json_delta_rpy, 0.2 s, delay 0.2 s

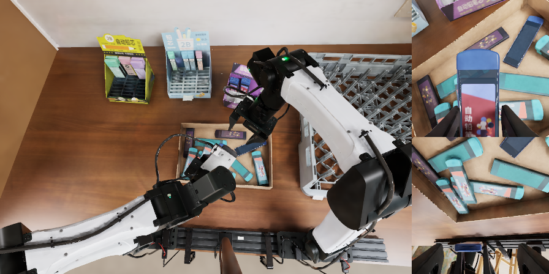R 282 -33 176, -22 42 -88, -53 -81 -25, 60. L 212 39 140, 71 -22 -67, -50 -83 -26, 30. Camera 40 10 750, 37 9 -93, 5 -100 -7

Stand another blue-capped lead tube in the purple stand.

{"right": {"position": {"x": -4.1, "y": 3.4, "z": -2.1}, "rotation": {"roll": 0.0, "pitch": -0.1, "yaw": -0.3}}, "left": {"position": {"x": 0.1, "y": 0.3, "z": -0.7}, "rotation": {"roll": 0.0, "pitch": 0.0, "yaw": -0.1}, "grip": 0.20}}
